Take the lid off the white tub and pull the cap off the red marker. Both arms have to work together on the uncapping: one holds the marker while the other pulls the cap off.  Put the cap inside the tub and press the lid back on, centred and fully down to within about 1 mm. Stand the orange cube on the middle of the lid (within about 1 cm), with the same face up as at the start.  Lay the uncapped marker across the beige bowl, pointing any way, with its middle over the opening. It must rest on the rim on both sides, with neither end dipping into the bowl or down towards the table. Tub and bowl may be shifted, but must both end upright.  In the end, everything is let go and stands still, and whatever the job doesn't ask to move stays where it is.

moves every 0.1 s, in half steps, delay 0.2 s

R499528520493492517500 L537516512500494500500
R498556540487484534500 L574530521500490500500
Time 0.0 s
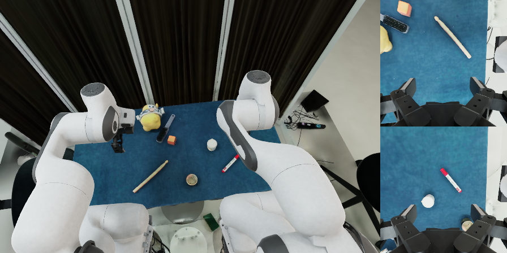C560 R552706366501600500510500400085e560621248 L428709353501600496508496400085e436621237

R496588564479474556500 L620550534500484500500
R498614583472470565500 L650570541498480500500
R498626597468468568500 L663582543496478499500
R498632607466466566500 L663588543496476499500
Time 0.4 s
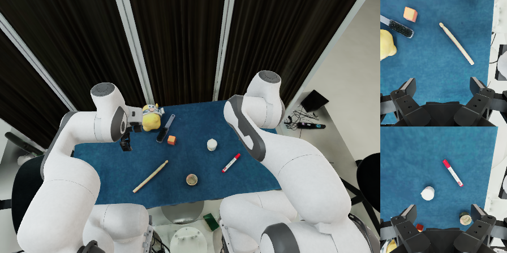C560 R552713370480598495521499402085e563618260 L440711357500600500514500401085e437620241

R499632611466466566500 L661586545494474497495
R499632611466464564500 L661580548495474495495
R498632607466460568500 L662574553495474495495
R495634600467458572500 L664574555495474495500
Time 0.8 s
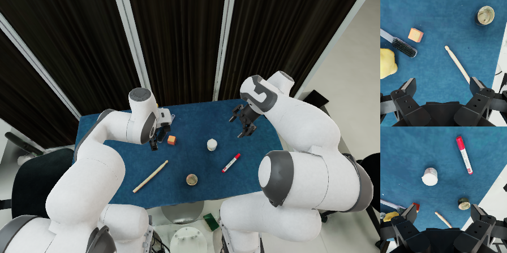C560 R551727380452585479536497407085e564615290 L461721361498600501524501403082e438616252

R489634583473466561500 L668576556493474495500
R488634569479474545500 L668578556493476495500
R472626538488484528500 L663580557494476497500
R457608514493492517500 L661582559494476499500
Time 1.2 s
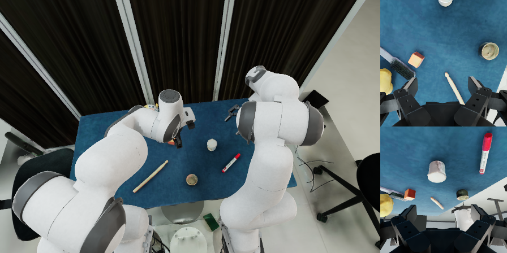C560 R550748392433559455555498416085e559630333 L488731369500600502538502407079e442614273

R452584497496496512500 L653586555494476499500
R453570489501500506500 L646588552494478497500
R468546495 L630594548494480497495
R480528497 L617598544496482497495
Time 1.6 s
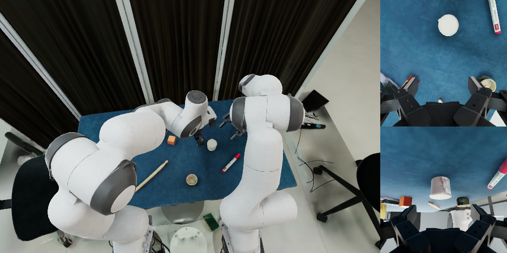C560 R545762392432553450559498419085e559642346 L507740375499600502547502412079e445617292

R490516499 L599596539496484499495
R492510501 L583592537498486502500
R494510501 L556566529498490502500
R492510501 L533542523500494502500
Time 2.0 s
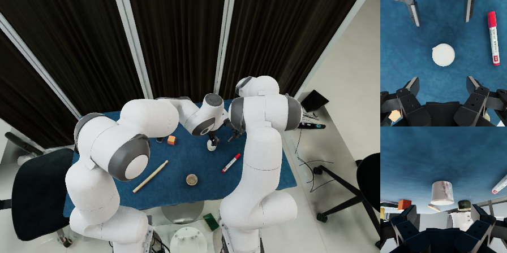C560 R543766391432554450559498419085e558643347 L524752379500600501555500416074e450624311

R494510499 L514522516
R496508499 L502510514
R498506500 L499506510
R498504500 L499508508
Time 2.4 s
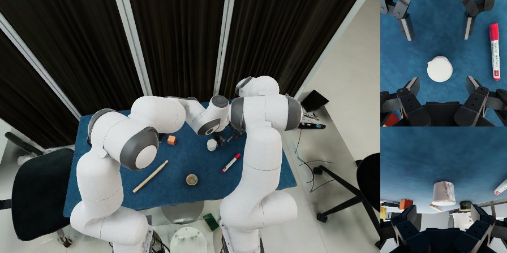C560 R542766391431553451558500418085e558644348 L529758381501600499557499418074e454630318

L499508504
L502508500
L502506500
L502506500
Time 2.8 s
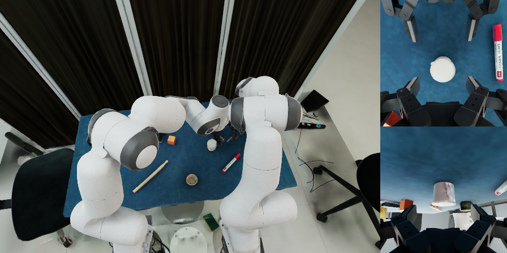C560 R542767391431553451557500418085e558644348 L529758382500600501558501418074e454630318

L502504502
hold
hold
hold
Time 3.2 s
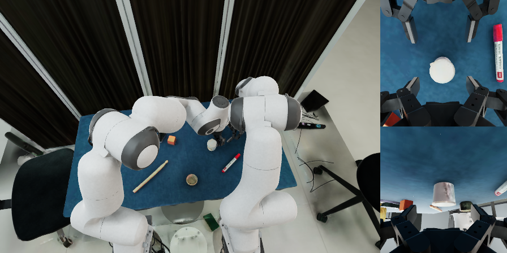C560 R542767391431553451558500418085e558644348 L529759382500600500558500418074e454630319

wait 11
R487514492 L498516498
R472528482 L498536500
R456544469 L498550500
R443554459 L500562500
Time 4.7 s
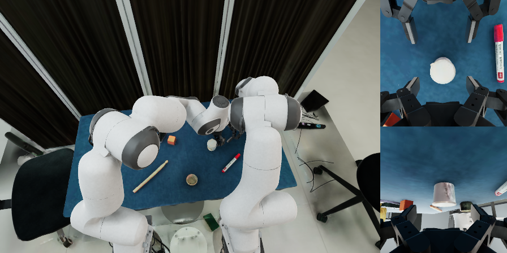C560 R541768391431553452557500418085e558644348 L529759383499600500557501418074e455631320

R446548455 L504560501
R453538461 L506554501
R465524466 L506546503
R474514474 L507540505
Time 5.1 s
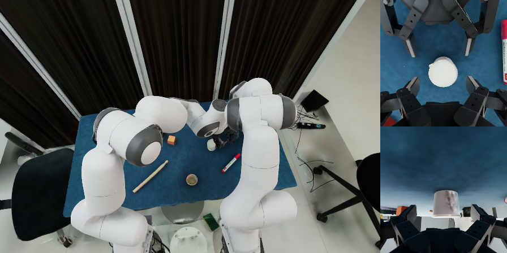C560 R534776387431553451558499418085e555646349 L528767382498600500557501418074e456634322

R475510476 L507528507
R475510476 L507518507
R481506481 L509512507
R484502483 L509508507
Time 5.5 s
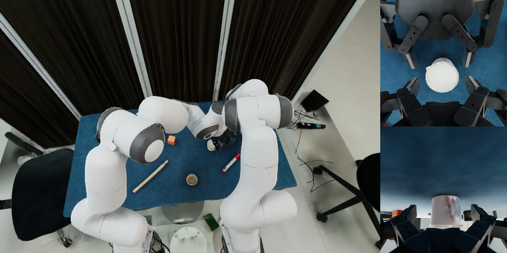C560 R531779384431553451558499418085e554647350 L528771381498600499557501418074e457636324

R490500486 L507508507
R494498489 L507508507
R493498491 L505508505
R493496491 L504506503
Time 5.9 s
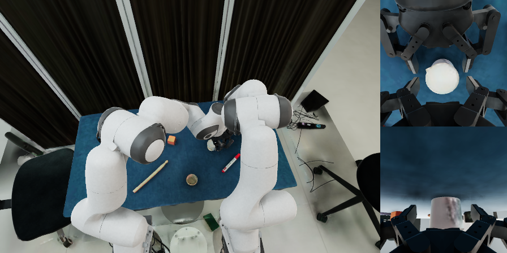C560 R530779383431553451558499418085e553647350 L528771382499600500557501418074e457636324

R493496491 L502504502
R495494493
R499494496500500502460 L500498502500500500460
R500492498500500502460 L500498500500500500460
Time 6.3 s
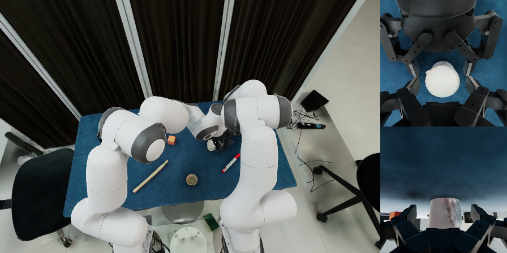C560 R529780382431553451558499418085e553647350 L529772382500600500558500418074e457637325

R500490500500500500460 L500498500500500500460
R500490502500500500460 L500498498500500500460
R500492500500500500460 L499502496498500500460
R500492500500500500460 L499502496498500500460
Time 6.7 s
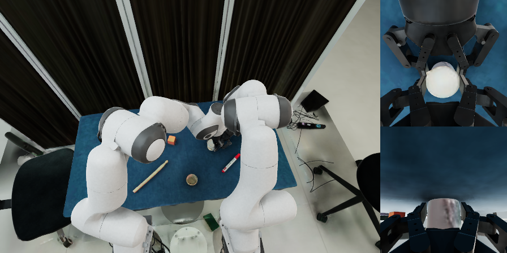C560 R529780382431553451558500419051e553647350 L529772383500600501558501418050e457637325

R500492500500500502460 L499502496498500500460
R500492500500500502460 L499502496
R500492500 L499502496
R500492500 L499502496
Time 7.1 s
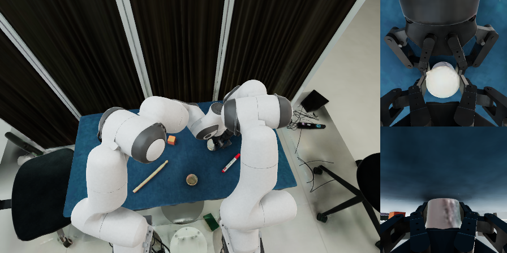C560 R529780382431553451558500418047e553646350 L529772383500600501558501418050e457637325

R500492500 L499502494
R500492500 L497502493
R501512496500500498490 L497502493
R501530492 L497502493
R503548490501500494490 L497492493
R504564488501500492490 L497482493
R506562489501500494490 L497468495
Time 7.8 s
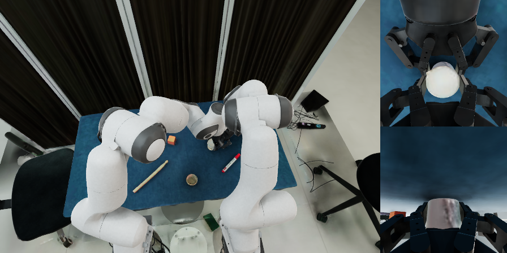C560 R529780382431553451558500418047e554646350 L529772383500600501558501418050e457637325

R506562489501498492490 L497458495
R506562489499498492490 L497448495
R506562489499498492490 L497438495
R505562491499498492490 L497428495
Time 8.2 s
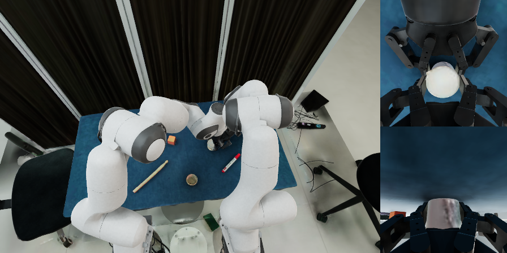C560 R529780382430553452557501418047e554646350 L529772383500600501558501418050e457637325

R507562491501498492490 L498418498
R511562496501500492490 L500406500
R511562496501500490490 L500400502
R511562496501500490490 L483400504
